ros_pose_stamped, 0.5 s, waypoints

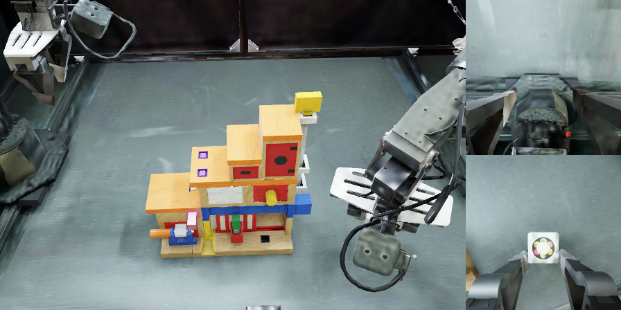R -179 -200 71, 25 -11 -96, -40 -92 0, 37. L -5 317 209, 0 0 -100, -100 0 0, 59. Camera -562 8 586, 72 3 -70, 1 -100 -3
right_pose: {position: {x: -0.1795, y: -0.2002, z: 0.0706}, orientation: {x: 0.970, y: -0.202, z: 0.134, w: 0.030}}
right_gripper: {position: 0.0369}
left_pose: {position: {x: -0.0045, y: 0.3167, z: 0.2095}, orientation: {x: 0.709, y: -0.706, z: 0.000, w: 0.003}}
left_gripper: {position: 0.0590}

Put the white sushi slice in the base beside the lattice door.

right_pose: {position: {x: -0.2628, y: -0.1456, z: 0.0794}, orientation: {x: 0.985, y: -0.116, z: 0.127, w: 0.014}}
right_gripper: {position: 0.0000}
left_pose: {position: {x: -0.0045, y: 0.3169, z: 0.2093}, orientation: {x: 0.709, y: -0.706, z: -0.001, w: 0.002}}
left_gripper: {position: 0.0594}
